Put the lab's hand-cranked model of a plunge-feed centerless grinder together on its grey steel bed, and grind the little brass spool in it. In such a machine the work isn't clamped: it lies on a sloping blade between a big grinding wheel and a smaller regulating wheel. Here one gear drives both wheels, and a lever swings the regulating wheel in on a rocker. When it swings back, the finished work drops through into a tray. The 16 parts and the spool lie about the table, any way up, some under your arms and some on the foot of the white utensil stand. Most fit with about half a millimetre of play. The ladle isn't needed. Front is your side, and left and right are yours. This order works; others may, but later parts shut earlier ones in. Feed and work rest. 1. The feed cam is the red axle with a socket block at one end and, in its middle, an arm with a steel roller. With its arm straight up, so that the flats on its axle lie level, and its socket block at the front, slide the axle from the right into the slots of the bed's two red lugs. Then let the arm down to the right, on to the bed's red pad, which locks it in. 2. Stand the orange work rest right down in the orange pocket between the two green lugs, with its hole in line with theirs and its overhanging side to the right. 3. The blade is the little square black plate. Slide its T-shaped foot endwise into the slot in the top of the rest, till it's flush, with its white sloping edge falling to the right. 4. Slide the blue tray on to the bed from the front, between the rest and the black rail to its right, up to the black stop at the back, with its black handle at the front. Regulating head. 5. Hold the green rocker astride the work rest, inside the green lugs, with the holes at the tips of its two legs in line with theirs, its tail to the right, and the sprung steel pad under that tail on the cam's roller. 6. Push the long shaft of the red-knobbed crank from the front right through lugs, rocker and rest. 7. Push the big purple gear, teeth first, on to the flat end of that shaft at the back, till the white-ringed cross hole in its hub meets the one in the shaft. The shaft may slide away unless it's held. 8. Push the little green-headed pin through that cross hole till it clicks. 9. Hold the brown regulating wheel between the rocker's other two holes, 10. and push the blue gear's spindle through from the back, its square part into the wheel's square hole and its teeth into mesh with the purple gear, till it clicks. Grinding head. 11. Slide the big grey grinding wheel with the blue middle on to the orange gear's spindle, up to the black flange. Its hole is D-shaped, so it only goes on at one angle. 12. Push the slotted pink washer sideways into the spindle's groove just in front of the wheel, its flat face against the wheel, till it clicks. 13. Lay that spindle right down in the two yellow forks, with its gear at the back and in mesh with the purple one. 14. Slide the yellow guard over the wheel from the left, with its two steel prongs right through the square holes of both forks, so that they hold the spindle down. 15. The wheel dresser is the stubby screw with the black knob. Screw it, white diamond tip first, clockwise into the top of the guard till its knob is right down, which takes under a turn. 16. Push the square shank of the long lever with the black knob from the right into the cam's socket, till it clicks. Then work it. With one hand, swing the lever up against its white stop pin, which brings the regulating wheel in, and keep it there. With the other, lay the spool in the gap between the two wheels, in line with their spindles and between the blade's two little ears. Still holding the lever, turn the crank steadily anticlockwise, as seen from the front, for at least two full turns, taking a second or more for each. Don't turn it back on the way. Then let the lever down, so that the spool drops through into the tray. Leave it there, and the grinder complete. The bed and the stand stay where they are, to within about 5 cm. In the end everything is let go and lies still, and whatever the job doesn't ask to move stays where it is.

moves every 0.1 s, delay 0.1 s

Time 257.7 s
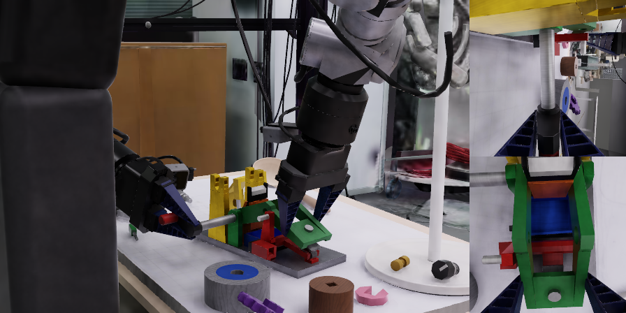C512 R525583502475592529575500566064e536482428 L487582499578537449526408471024e390506533

L503500503
L502501503
L502501502
L502500502
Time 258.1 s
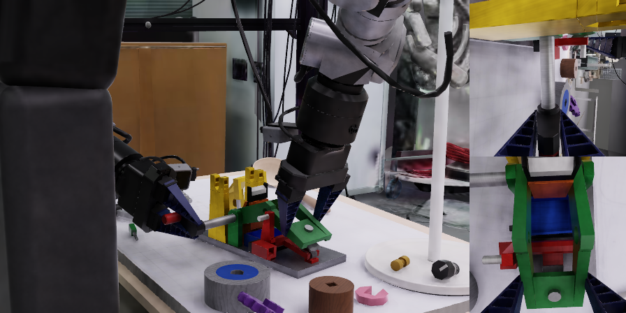C512 R525583502475592529575500566064e536482428 L488582500578537449526408471024e390507534

L502500503
L502500503
L503501503
L503501503
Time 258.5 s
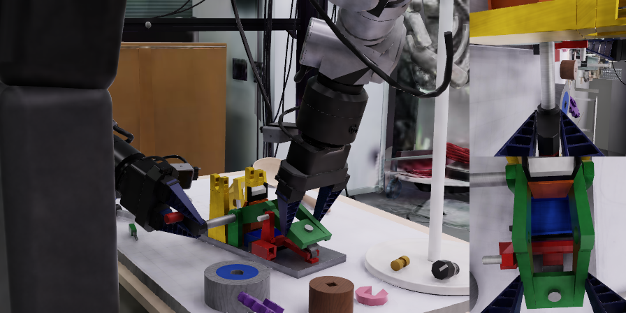C512 R525583502475592529575500566064e536482428 L489582501578537449526408471024e391507535

L502500503
L503500503
L504500504
L504500504
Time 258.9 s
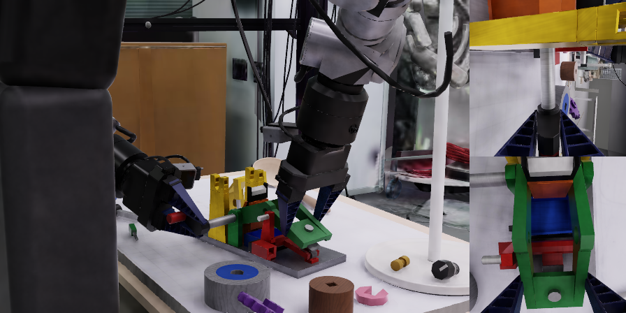C512 R525583502475592529575500566064e536482428 L490582501578537449526408471024e392507535

L503500504
L504500504
L504500505
L504500504
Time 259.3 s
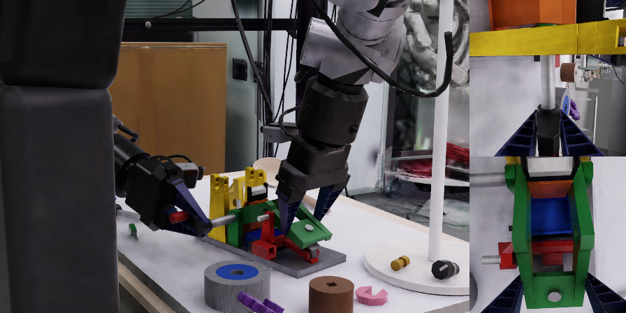C512 R525583502475592529575500566064e536482428 L491582502577537449526408471024e393508536

L503500503e502500506
L502500503e501500506
L502500502
L502500502
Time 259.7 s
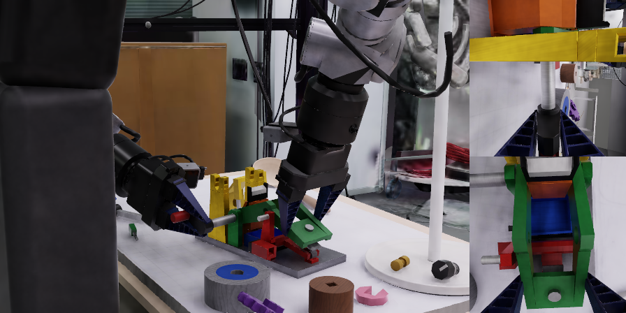C512 R525583503475592529575500566064e536482428 L491582502577537449526408471024e393508537

L501500502
L501500502
L502500502
L502500502
L501500502
L501500502
L501500502
L501500502
L501500502
R499502500501501501517 L501500502
R498503500503500503517 L501500502
R499503499502500502515
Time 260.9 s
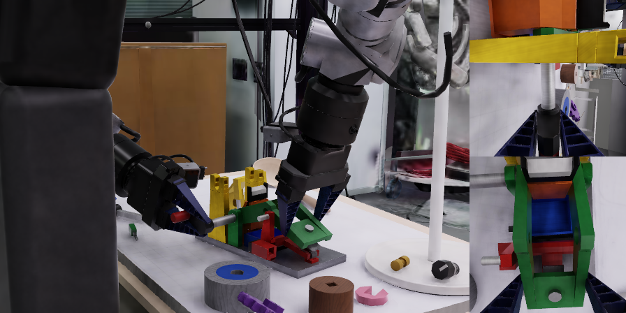C512 R523583502472591530574501567078e536482427 L491582503578537449526408471024e393508538

R506501499
R505500500
R505500501
R505500501
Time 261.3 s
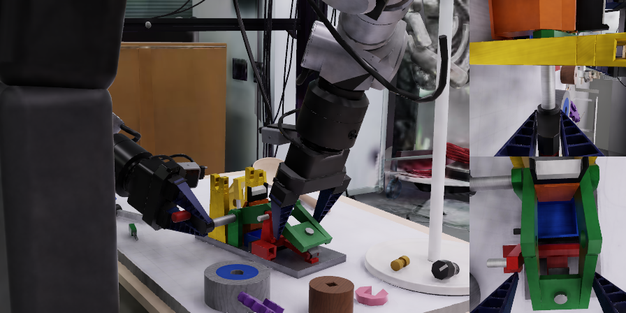C512 R524584502472591531575501566079e535482427 L491582503578537449526408471024e393508538

R505500501
R504500501
R504500501
R503500501
R503500501
R503500501
R502500500
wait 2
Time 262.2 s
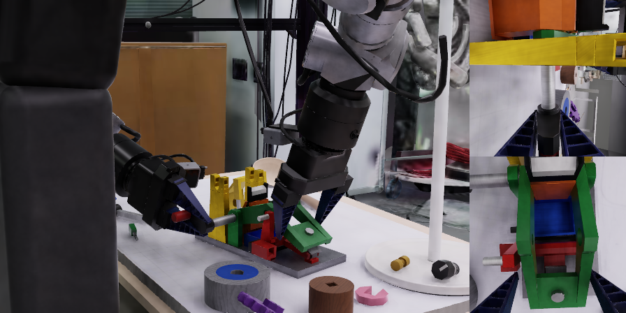C512 R525584502473591531575500566079e535482427 L491582503578537449526408471024e393508538

hold
L501500500
L501500501500501499490
L502500502499500499490
L504499502498500499490
L504500501
L504500502498500499490
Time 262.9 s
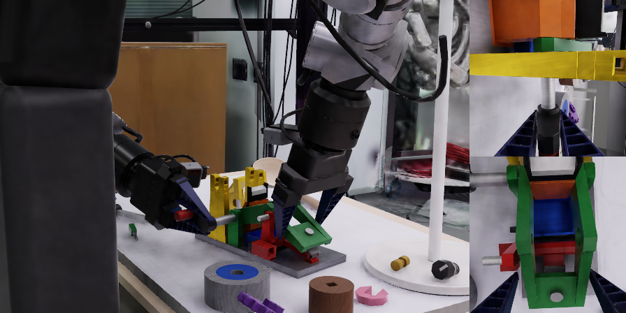C512 R525584502473591531575500566079e535482427 L493582504578536449524407472024e394508538

L504500502
L505500502
L505500502
L503500501
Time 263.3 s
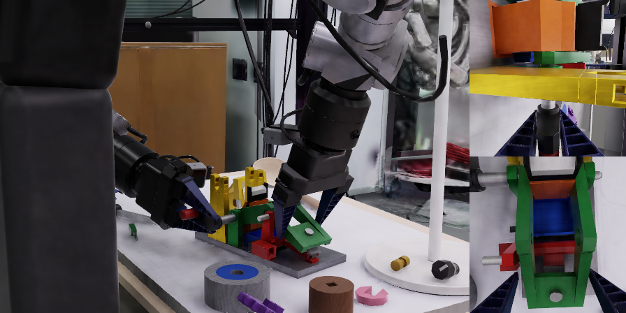C512 R525584502473591531575500566079e535482427 L495582506578535448524407473024e396509539

L502500500
L501500499
L501500499
L501500499
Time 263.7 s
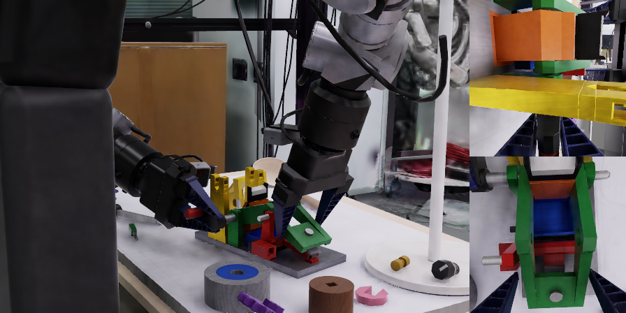C512 R525584502473591531575500566079e535482427 L496582507579535449524407473024e398509539

L501500499
L501500499
L501500500
L502500500
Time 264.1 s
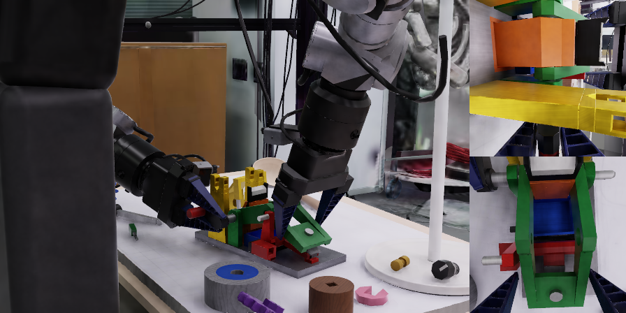C512 R525584502473591531575500566079e535482427 L497582508579535449524407473024e398510540

hold
L501500499
L501500499
L502500500
